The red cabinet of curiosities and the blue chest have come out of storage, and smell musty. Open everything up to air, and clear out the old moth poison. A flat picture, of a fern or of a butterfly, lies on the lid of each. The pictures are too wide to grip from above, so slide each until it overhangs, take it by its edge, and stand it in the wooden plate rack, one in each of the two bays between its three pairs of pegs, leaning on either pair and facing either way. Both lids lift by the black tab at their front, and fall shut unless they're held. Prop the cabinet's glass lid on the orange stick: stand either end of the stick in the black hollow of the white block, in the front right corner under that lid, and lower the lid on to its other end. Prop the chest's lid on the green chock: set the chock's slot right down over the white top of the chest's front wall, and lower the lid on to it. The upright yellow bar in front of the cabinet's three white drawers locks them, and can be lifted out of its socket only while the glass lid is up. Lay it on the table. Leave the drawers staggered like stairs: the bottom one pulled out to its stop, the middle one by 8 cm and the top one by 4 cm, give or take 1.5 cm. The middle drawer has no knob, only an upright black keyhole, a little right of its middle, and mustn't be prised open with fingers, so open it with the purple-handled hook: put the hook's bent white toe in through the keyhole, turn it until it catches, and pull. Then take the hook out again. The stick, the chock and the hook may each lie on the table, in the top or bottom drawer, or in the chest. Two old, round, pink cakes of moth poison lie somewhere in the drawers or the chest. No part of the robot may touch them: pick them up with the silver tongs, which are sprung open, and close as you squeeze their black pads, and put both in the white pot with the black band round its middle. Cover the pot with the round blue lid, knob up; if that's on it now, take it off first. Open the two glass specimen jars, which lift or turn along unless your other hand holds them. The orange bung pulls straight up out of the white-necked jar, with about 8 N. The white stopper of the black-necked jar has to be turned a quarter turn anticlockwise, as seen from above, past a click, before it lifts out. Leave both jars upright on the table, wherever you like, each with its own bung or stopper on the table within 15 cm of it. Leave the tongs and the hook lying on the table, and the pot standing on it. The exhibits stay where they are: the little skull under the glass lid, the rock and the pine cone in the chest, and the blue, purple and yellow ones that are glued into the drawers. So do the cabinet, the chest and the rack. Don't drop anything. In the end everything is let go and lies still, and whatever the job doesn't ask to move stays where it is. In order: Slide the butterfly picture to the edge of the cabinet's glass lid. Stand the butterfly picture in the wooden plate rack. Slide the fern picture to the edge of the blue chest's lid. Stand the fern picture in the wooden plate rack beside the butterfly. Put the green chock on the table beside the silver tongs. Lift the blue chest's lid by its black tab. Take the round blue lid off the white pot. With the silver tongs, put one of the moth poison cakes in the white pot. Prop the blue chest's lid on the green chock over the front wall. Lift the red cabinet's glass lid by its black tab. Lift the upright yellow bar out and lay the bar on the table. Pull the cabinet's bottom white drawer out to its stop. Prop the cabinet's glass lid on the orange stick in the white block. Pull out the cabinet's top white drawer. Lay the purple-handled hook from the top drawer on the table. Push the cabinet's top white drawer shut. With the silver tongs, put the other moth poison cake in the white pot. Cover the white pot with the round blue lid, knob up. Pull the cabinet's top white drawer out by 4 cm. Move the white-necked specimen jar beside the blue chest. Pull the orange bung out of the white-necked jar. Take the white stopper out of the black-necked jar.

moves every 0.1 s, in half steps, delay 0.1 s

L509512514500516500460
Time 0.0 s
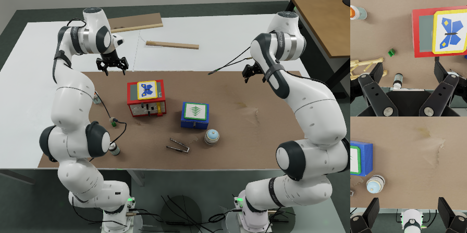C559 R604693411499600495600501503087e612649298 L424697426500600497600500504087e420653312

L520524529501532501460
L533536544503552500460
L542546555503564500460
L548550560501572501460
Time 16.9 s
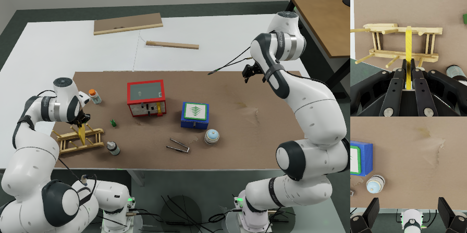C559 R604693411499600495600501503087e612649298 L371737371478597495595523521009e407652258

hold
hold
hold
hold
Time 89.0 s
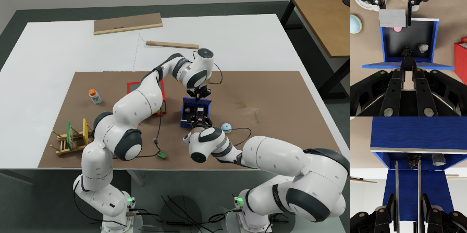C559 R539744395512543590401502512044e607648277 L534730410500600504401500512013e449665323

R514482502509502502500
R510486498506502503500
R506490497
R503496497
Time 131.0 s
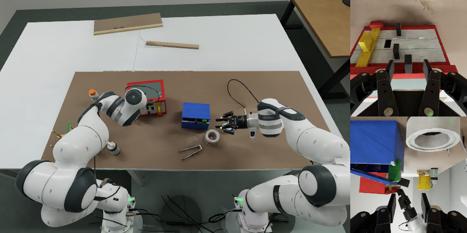C559 R562748381409539515486504401042e623649277 L453743410493588548401498490054e418648275

L501502499506498497500
L503500500506500497500
L503500500506500497500
L503502497506500497500
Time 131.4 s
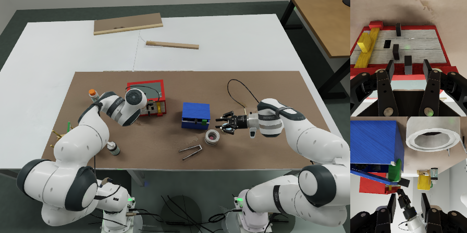C559 R562748381409539515486504401042e623649277 L453743410494587549401498489054e419648276

L503504494
L501502493
L501500493
L501496496
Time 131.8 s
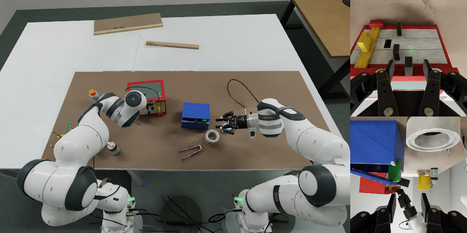C559 R562748381409539515486504401042e623649277 L453744410494587550401499489054e418648276

L501496496
L501496496
L500498497
hold
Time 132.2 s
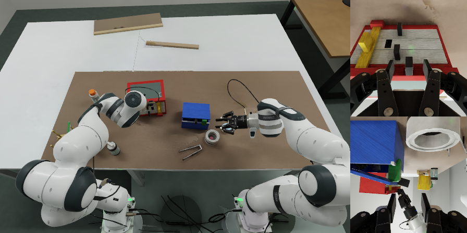C559 R562748381409539515486504401042e623649277 L453744410495586550401500490054e418648276

hold
hold
hold
R485492508502492489508 L500500500500500500460
R471486514507484477508 L500500500500500500460
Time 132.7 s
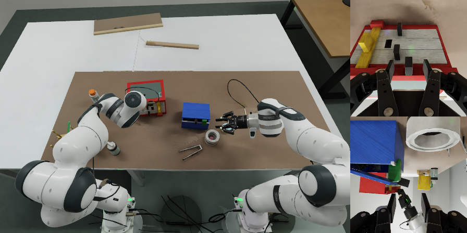C559 R561748381409539515486504401042e622649277 L453744409495586550401500490053e418648275

R453480522512474463507 L500500500500500500460
R442478526515466451500 L500500500500500500463
R433476529516462444500 L500500500500500500478
R431476535517460440500 L500500500500500500486
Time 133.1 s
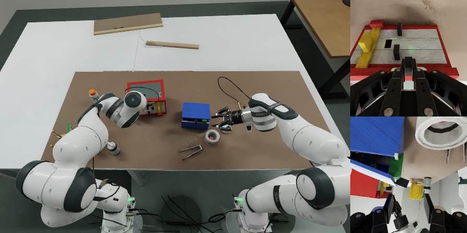C559 R553745383417555505504515401050e620648278 L453744409495586550401500490013e418648275

R428474538518460438500 L500482500496500502486
R428474540520460440500 L501464499493500502486
R428474540520458440500 L501446501492500500490
R430474539520458440500 L502432504489502501490
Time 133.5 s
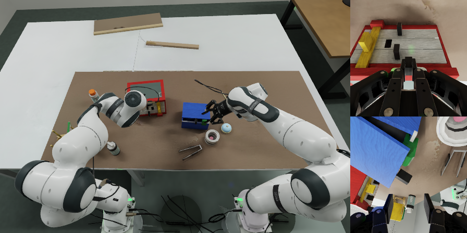C559 R541740386437577496532521408050e615648281 L453742409494587549401500489013e417648275

R428476540522458439500 L502424510489502501490
R426478541524458438500 L502420515489502501490
R423484541527458441500 L502420521487504499490
R423488544530458443500 L503422527487504499490
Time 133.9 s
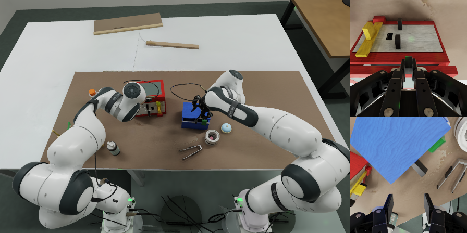C559 R528736390464593498559521422050e608648289 L453733411494589545401499488014e416648274

R420498546536456449500 L503424532487504499490
R419504551539456451500 L503428535487504499490
R416510554543456455500 L503432541484504499490
R411514557548454459500 L504432544484504499490
